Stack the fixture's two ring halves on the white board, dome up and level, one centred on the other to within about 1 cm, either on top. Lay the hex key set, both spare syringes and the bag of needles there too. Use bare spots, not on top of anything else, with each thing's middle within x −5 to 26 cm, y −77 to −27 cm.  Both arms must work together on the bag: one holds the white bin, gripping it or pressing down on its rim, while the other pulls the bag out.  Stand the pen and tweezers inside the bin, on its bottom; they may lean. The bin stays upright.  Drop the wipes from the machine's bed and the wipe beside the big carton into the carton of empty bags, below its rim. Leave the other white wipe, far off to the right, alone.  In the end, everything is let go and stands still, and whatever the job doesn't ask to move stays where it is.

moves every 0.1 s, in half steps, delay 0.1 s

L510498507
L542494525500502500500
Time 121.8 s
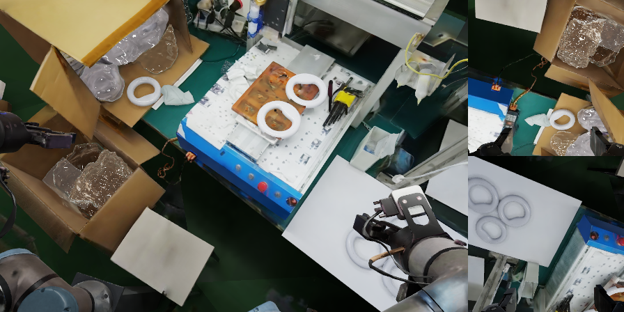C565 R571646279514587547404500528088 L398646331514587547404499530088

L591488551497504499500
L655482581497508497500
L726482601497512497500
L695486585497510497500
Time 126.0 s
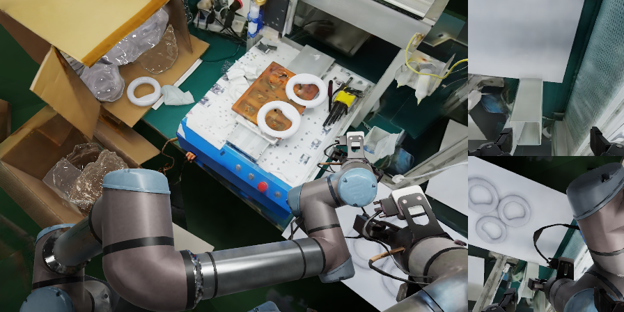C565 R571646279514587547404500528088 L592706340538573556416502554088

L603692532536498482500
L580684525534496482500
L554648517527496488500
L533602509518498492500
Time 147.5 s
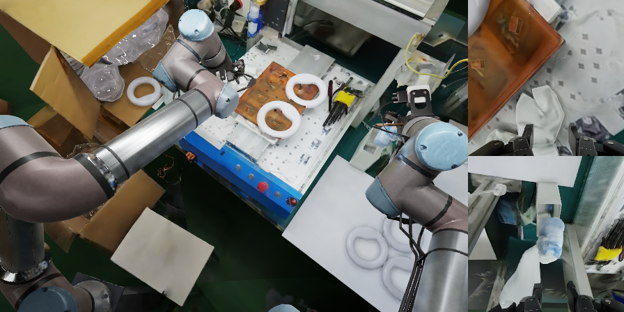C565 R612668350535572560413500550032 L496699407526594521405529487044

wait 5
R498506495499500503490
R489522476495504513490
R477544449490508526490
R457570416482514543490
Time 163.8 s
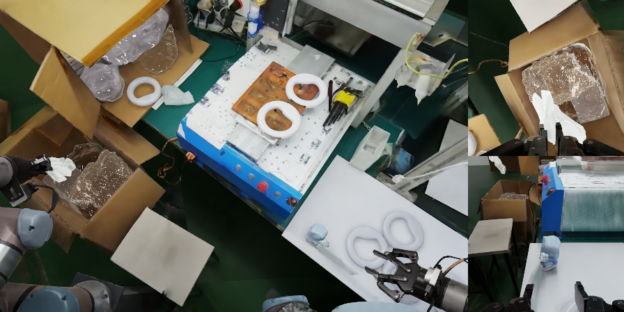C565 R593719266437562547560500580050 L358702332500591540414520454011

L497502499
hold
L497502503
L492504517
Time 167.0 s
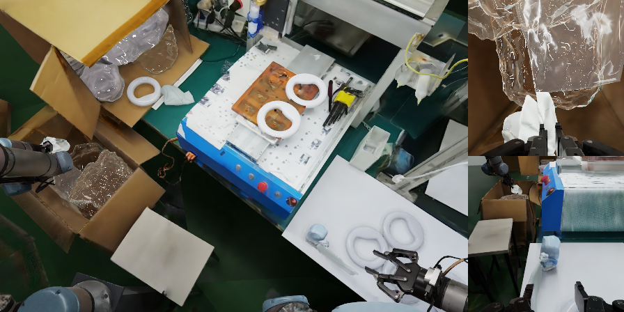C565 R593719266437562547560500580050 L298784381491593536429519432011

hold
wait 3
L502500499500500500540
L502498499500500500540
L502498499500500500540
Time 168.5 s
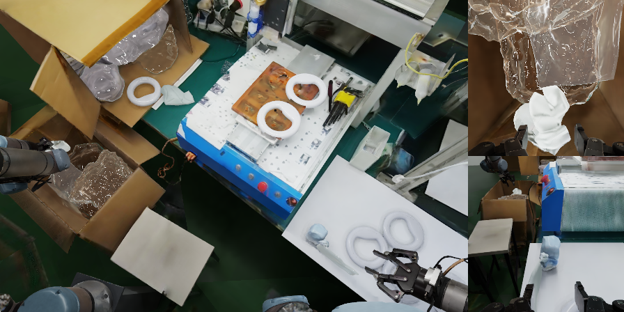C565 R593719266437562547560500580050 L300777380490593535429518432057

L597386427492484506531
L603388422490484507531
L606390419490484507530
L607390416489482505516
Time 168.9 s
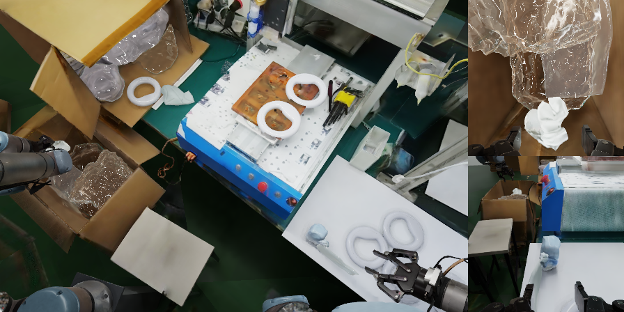C565 R593719266437562547560500580050 L310763372486594531433514427079

L609390415489482505500
L609392415489482505500
L609392415489482505500
L609392415489482505500
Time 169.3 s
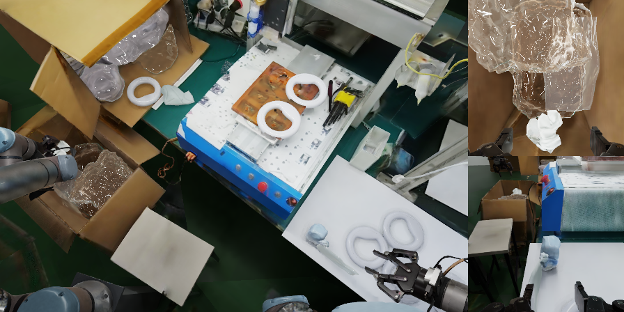C565 R593719266437562547560500580050 L322751363483595526438510422087

L608392414489482505500
L582418434491486504500
L555444453495492502500
L531468473496496502500
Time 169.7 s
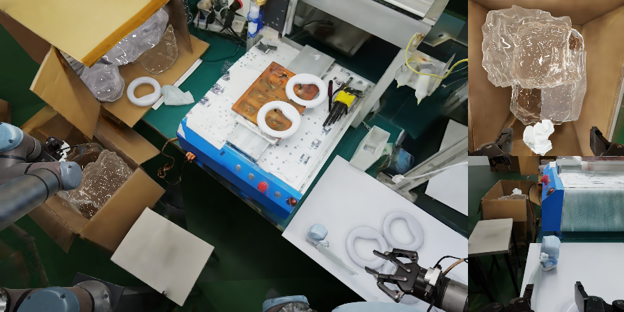C565 R593719266437562547560500580050 L335737353479596520444505417087

L516484486
L507492492
L503498497
hold
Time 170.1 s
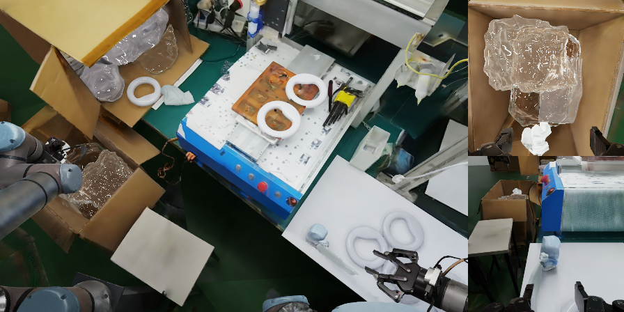C565 R593719266437562547560500580050 L338734351478596519445504416087

L522504499
L569516502499496498500
L633532499498492496500
L693546489498490495500
L726554474495488494500
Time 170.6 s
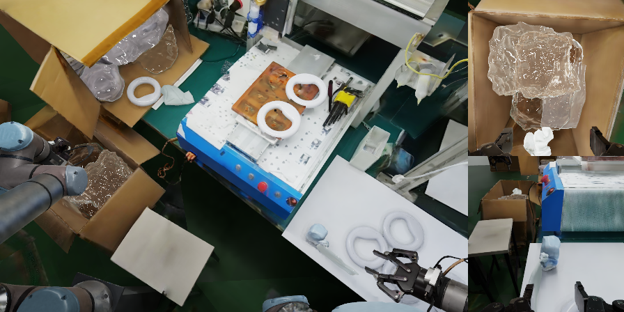C565 R593719266437562547560500580050 L345736351479596518446504416087

L724554462496488495500
L684544460497490497500
L626530467497492499500
L575518477
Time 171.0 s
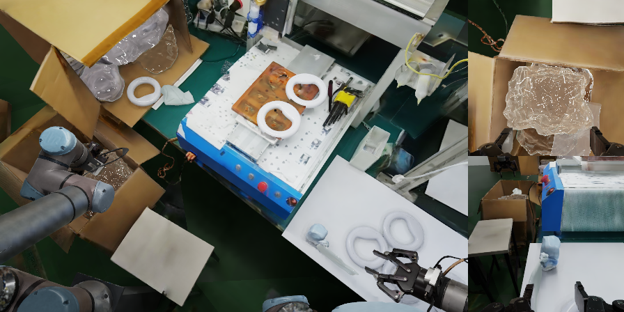C565 R593719266437562547560500580050 L371742348480597515450504413087

L538510487
L519504494
L509502496
L504500498
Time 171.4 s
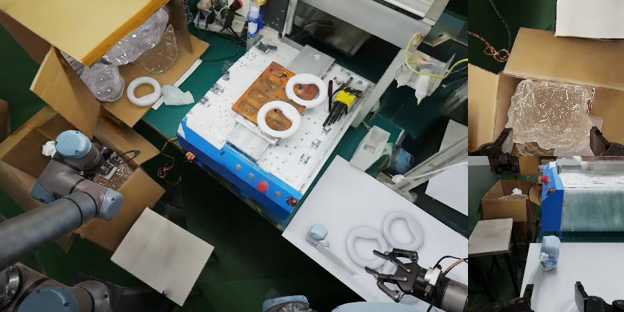C565 R593719266437562547560500580050 L378744346480597515452503412087

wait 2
L504498505
L514496520
L530490546499498498500
L551486578498494496500
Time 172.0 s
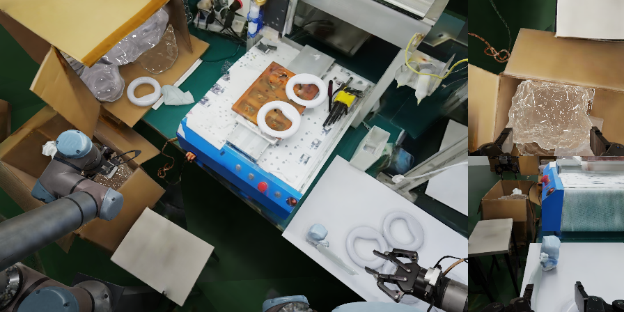C565 R593719266437562547560500580050 L378744346480597514452503412087

L571480608498492495500
L592476638498490495500
L607474662497486493500
L622474682497484493500
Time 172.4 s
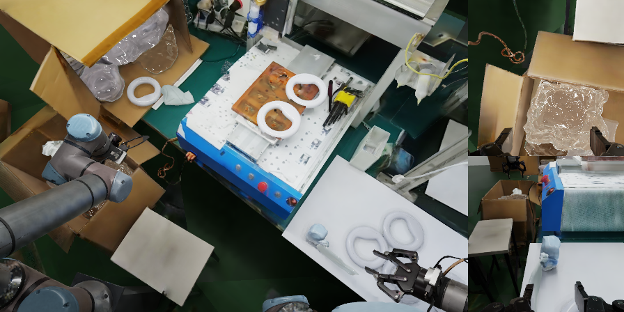C565 R593719266437562547560500580050 L386742358481597513455503411087

L634476694497484493500
L645478702496482491500
L651482702496482491500
L654488698494480492500
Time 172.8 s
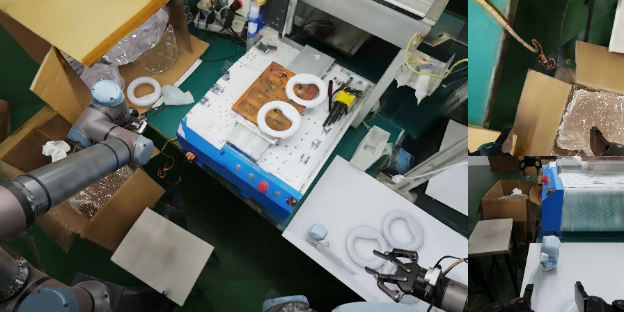C565 R593719266437562547560500580050 L401739381483598510461503408087

L654492689494480492500
L651498677494480492500
L644502663494482492500
L634508645495482494500
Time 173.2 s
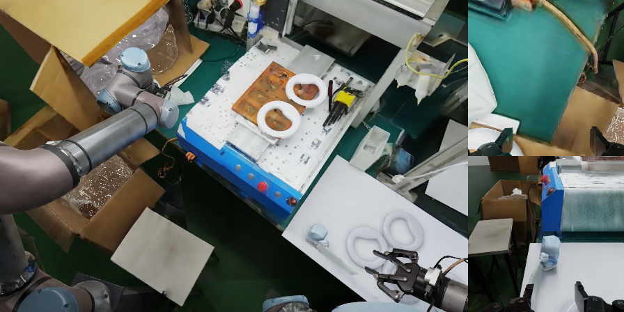C565 R593719266437562547560500580050 L419737405486599507469502405087

L622510627495484494500
L608512607496486495500
L592514586496488495500
L574512565497490497500
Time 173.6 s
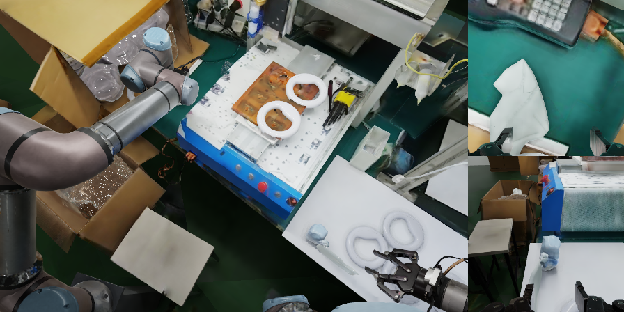C565 R593719266437562547560500580050 L434738421489599504476501403087

L554510546497492497500
L535508528497494499500
L520504515
L512504508
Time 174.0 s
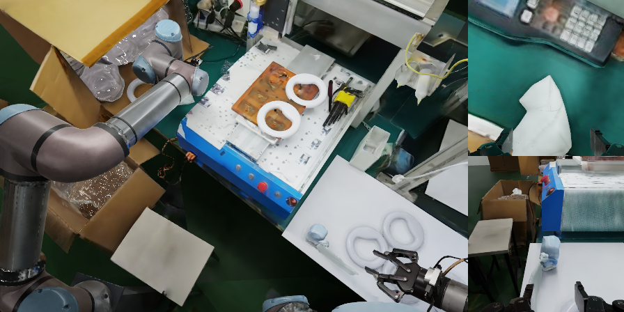C565 R593719266437562547560500580050 L441739427490599502479500402087

L506502504
L504502500
hold
hold
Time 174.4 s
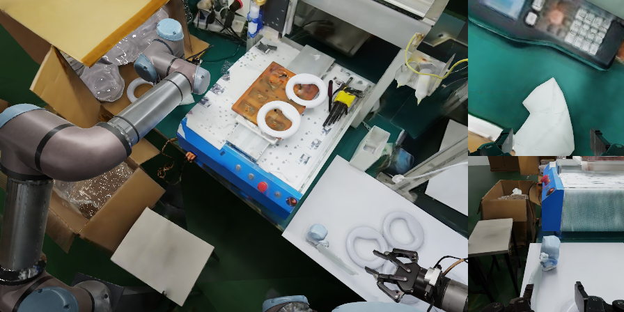C565 R593719266437562547560500580050 L442739428490599502480500402087

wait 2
L502522499
L500560500
L498580501
L498572501
L498552501
L497530499
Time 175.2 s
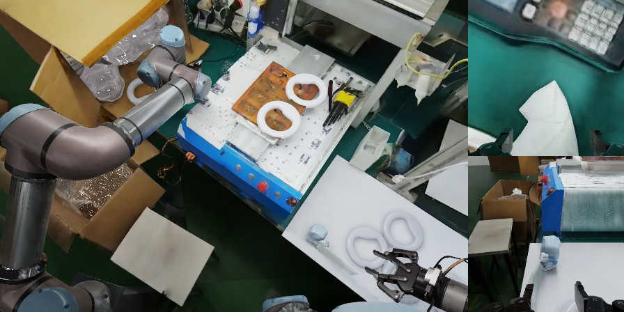C565 R593719266437562547560500580050 L442747428490599502480500402087

L497516499
L497506499
hold
hold
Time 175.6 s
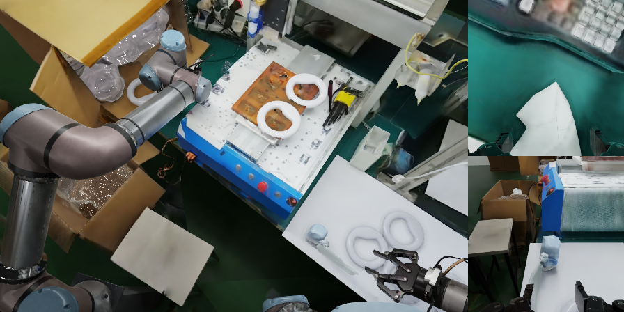C565 R593719266437562547560500580050 L442750428490599502480500402087

L498496501
L498496501
L498496501
L498496501
L498496501
L498496501
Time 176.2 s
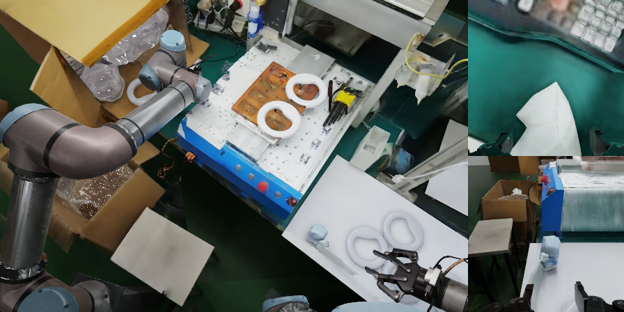C565 R593719266437562547560500580050 L442750428490599502480499402087

L501496502
L501496502
L501496502
L501496502
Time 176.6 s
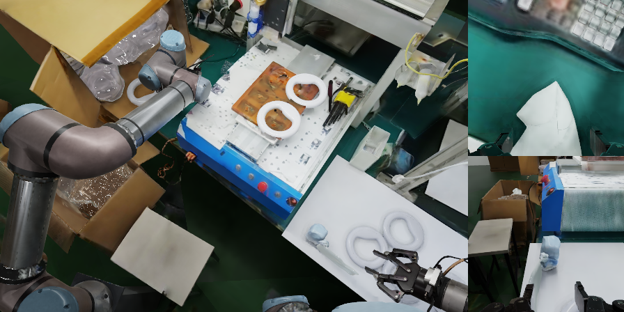C565 R593719266437562547560500580050 L442750428489599501480499402087

hold
hold
hold
hold
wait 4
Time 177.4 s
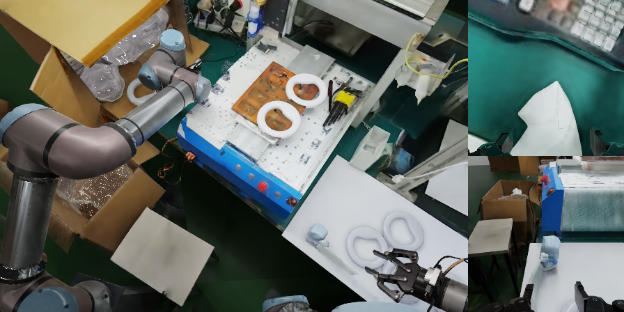C565 R593719266437562547560500580050 L442749428490599502480500402087

hold
hold
hold
hold
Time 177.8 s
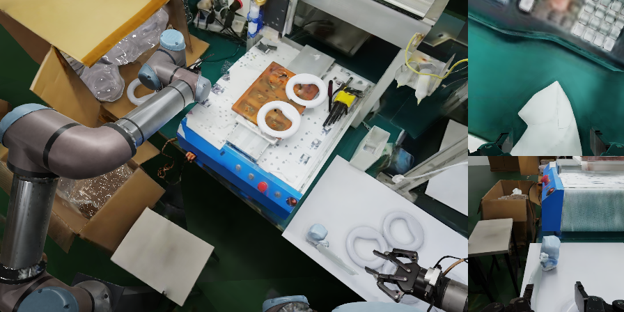C565 R593719266437562547560500580050 L442749428490599502480500402087

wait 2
L500502500500500500460
L500502500500500500460
L500502500500500500460
hold
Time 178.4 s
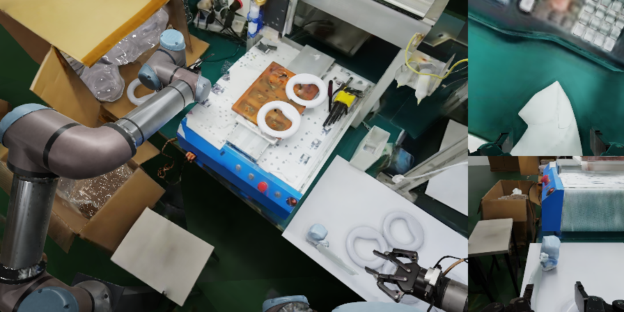C565 R593719266437562547560500580050 L442749428490599502480500402080

L500502500500500500460
L499504498500500500460
L498504496500500500460
L498506496498500501460
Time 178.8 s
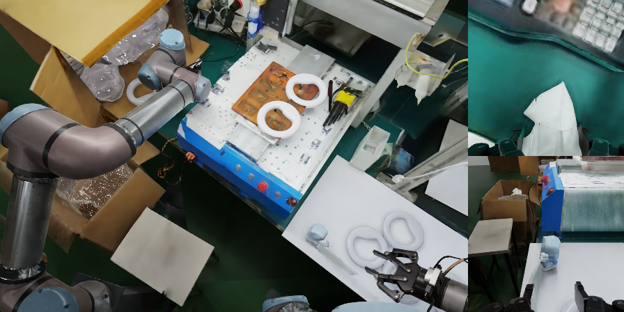C565 R593719266437562547560500580050 L442749428490599502480500402062

L498504496500500500460
L499502498500500500460
L499502498500500500460
L499502498500500500460
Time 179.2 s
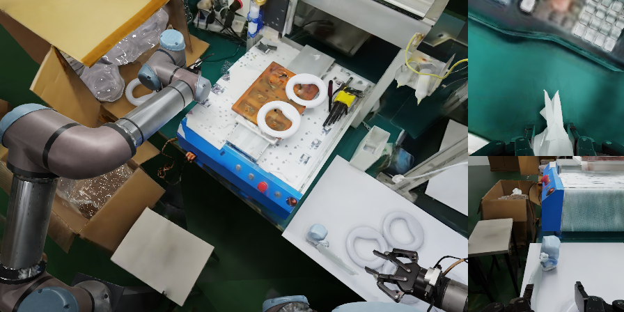C565 R593719266437562547560500580050 L442749428490599502480500402033

L499502498498500501475
L499504498498500501476
L499504498498500501476
L499504498498500501476
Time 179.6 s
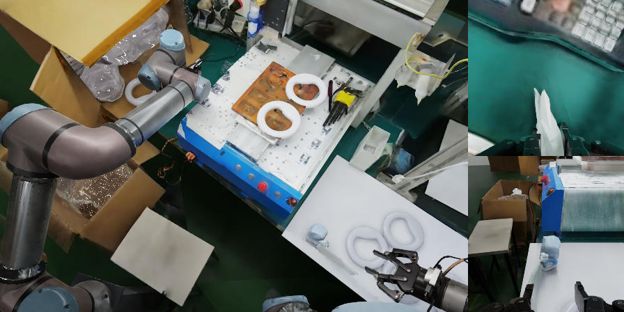C565 R593719266437562547560500580050 L442749428490599502480500402024

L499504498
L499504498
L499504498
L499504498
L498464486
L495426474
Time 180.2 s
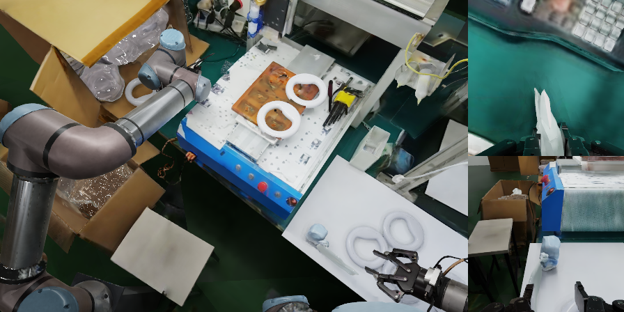C565 R593719266437562547560500580050 L442749428490599502480500402024

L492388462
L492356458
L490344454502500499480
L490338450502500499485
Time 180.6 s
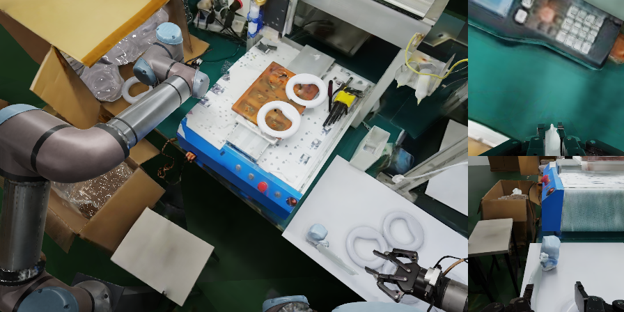C565 R593719266437562547560500580050 L441739424489599501480499402013

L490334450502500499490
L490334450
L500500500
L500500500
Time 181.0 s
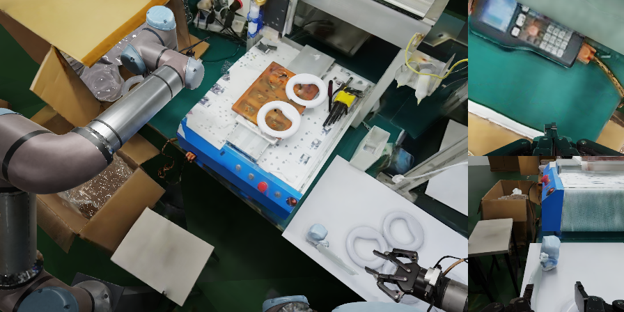C565 R593719266437562547560500580050 L440720419490599501480499402000

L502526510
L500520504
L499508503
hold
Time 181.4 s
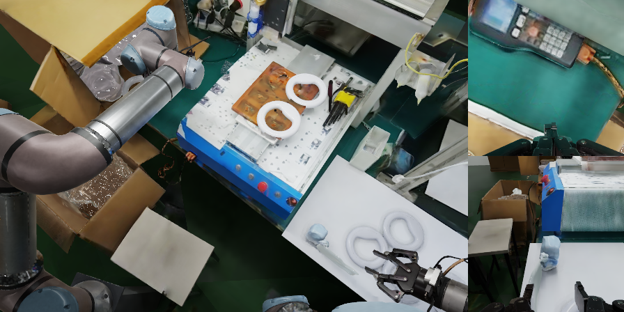C565 R593719266437562547560500580050 L440722419490599502480500402000

hold
hold
hold
hold
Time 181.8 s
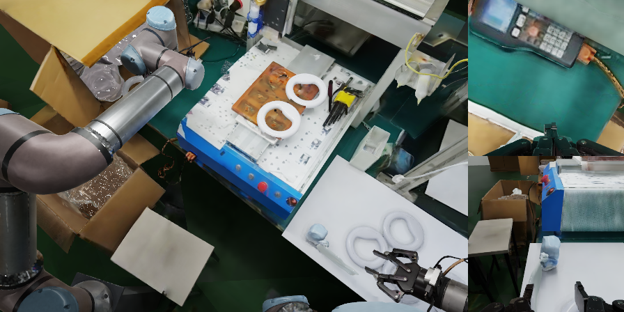C565 R593719266437562547560500580050 L440722419490599502480500402000

hold
hold
hold
hold
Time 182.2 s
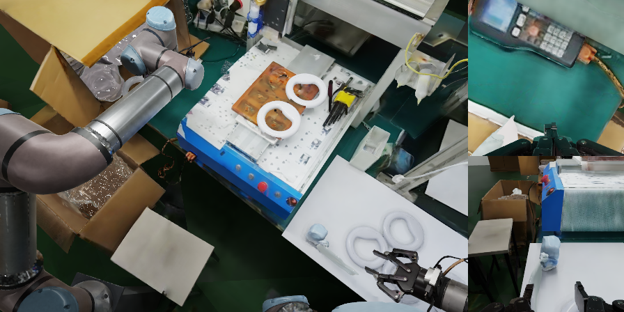C565 R593719266437562547560500580050 L440722419490599502480500402000

hold
hold
hold
hold
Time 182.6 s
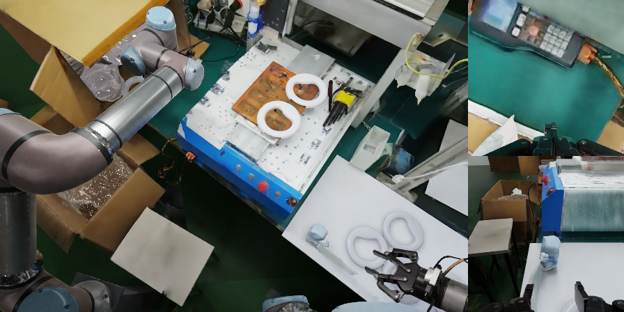C565 R593719266437562547560500580050 L440722419490599502480500402000

L495502509500506504540
L491508519501512508540
L489514529505516511540
L486522537506520513540
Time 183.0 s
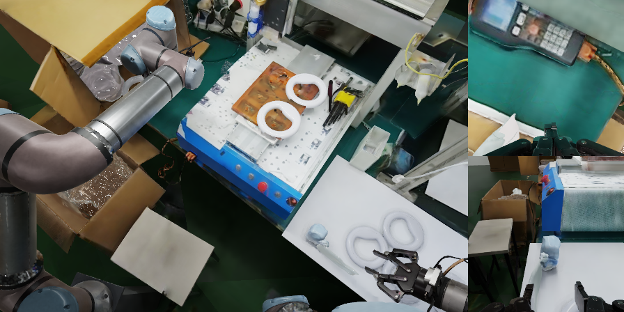C565 R593719266437562547560500580050 L439722420489599503478500402008

L488524536506520513540
L489524538506522513540
L489524538506522513540
L488524541506524513540
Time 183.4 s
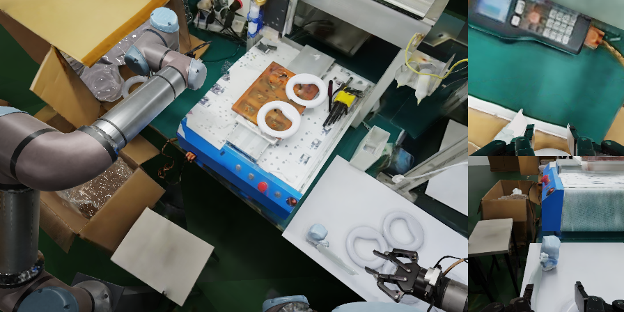C565 R593719266437562547560500580050 L437724425484598506470501405047

L488526541507524515535
L488524541506522513520
L489524538506522513508
L489524538506522513507
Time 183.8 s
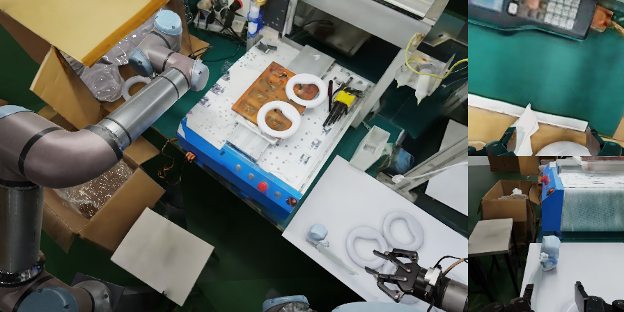C565 R593719266437562547560500580050 L435727429479597511461502408084

L490522535506520513500
L492522535506520513500
L491520533505518511500
L492518530504516509500
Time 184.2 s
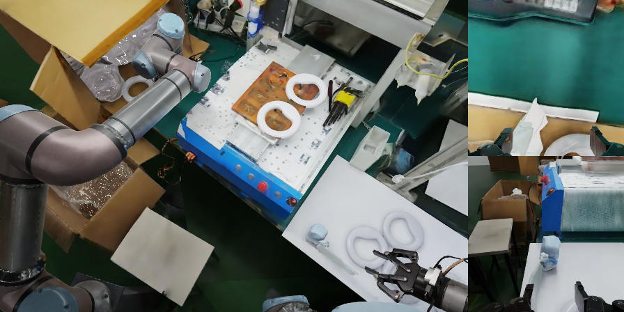C565 R593719266437562547560500580050 L434729433476596514454502411087

L494516525503514507500
L495514522503512507500
L496514520503512507500
L495514518503510507500
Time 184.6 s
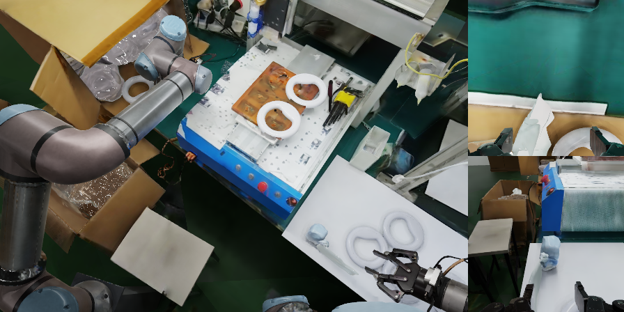C565 R593719266437562547560500580050 L433731437473594518448501415087

L495514518502510505500
L497512517502510505500
L498512514502508505500
L498512514502508505500
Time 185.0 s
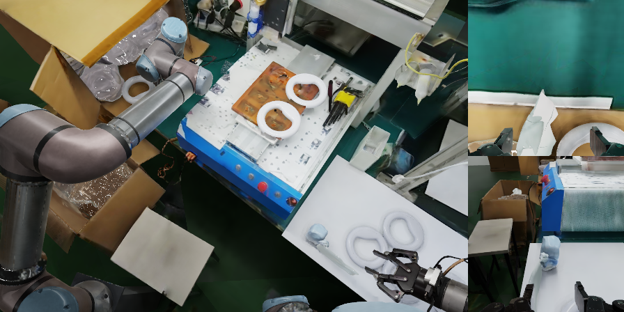C565 R593719266437562547560500580050 L432732439471594521444501417087

L499510512502508504500
L499510512502506504500
L500510509502506504500
L500510509500506504500
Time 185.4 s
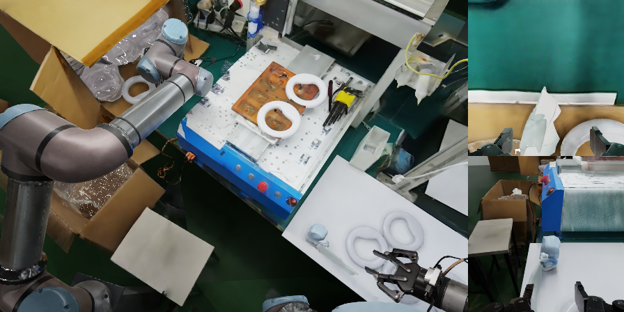C565 R593719266437562547560500580050 L431732441470593522442501419087

L500508509
L501508506
L501508506501504502500
L501508506
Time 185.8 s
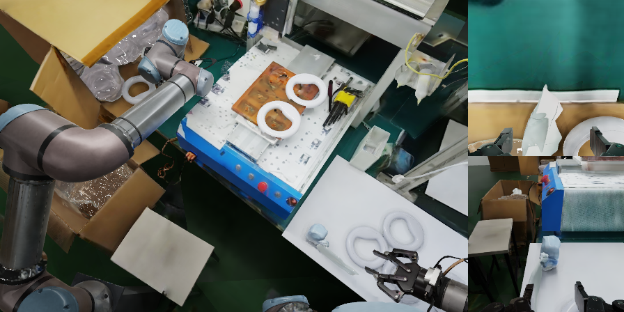C565 R593719266437562547560500580050 L431733442469592523440500420087

L499508507501504502500
L499510507
L499510507502504504500
L499510507502504504500
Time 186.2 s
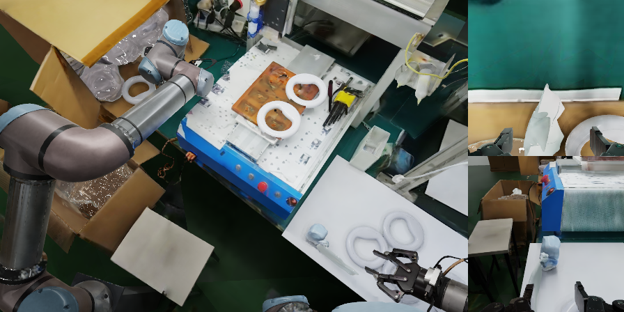C565 R593719266437562547560500580050 L431733442469592524439500421087

L499508507
L500508504
L501508502
L500508500
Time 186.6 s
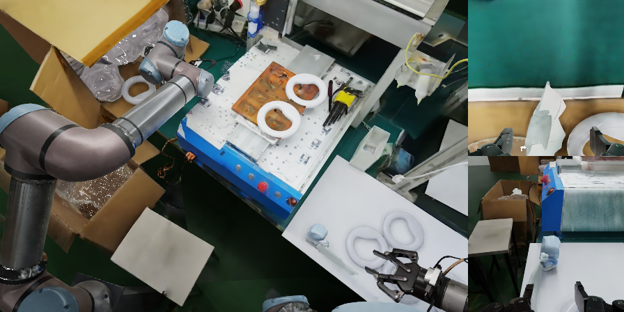C565 R593719266437562547560500580050 L430733443468591525438500421087

L502508499
L502506499
L502506499
L502504499
L502504499
L502504499
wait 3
